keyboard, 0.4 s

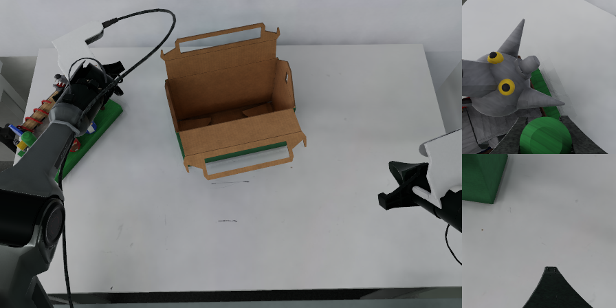R 270 650 268, -27 68 68, 93 0 37, 0. L -308 723 496, -36 78 52, 82 0 57, 22. Camera 850, -1 91 42, 100 1 0

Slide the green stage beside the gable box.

L> d21 f5 s52 k1 e4 x11
